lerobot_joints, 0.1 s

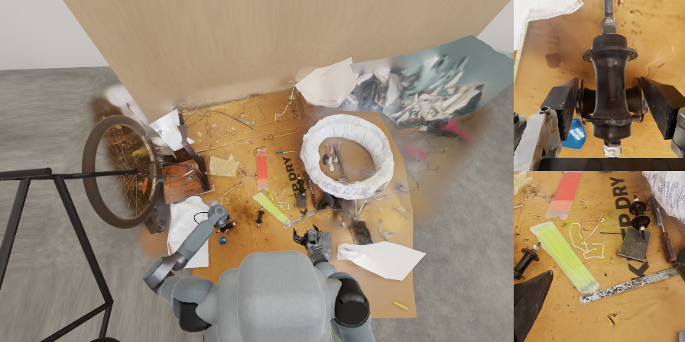R joints -115 73 27 123 11 -15 4, 291 -212 231, 79 11 -60, 14 -99 1, 101. L joints 49 -54 16 -87 -110 29 -67, 364 226 59, 7 3 -100, 38 -93 0, 53. Camera 72 37 1518, 39 -1 -92, -4 -100 0
{"right_j1.pos": -115.3, "right_j2.pos": 72.6, "right_j3.pos": 27.3, "right_j4.pos": 123.0, "right_j5.pos": 11.3, "right_j6.pos": -14.8, "right_j7.pos": 3.6, "right_grip.pos": 100, "left_j1.pos": 48.6, "left_j2.pos": -53.7, "left_j3.pos": 16.0, "left_j4.pos": -86.6, "left_j5.pos": -110.5, "left_j6.pos": 29.4, "left_j7.pos": -66.6, "left_grip.pos": 53}

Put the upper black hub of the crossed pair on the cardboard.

{"right_j1.pos": -115.3, "right_j2.pos": 72.6, "right_j3.pos": 27.3, "right_j4.pos": 123.0, "right_j5.pos": 11.3, "right_j6.pos": -14.8, "right_j7.pos": 3.6, "right_grip.pos": 100, "left_j1.pos": 47.7, "left_j2.pos": -53.9, "left_j3.pos": 18.2, "left_j4.pos": -84.1, "left_j5.pos": -110.0, "left_j6.pos": 28.0, "left_j7.pos": -64.0, "left_grip.pos": 44}
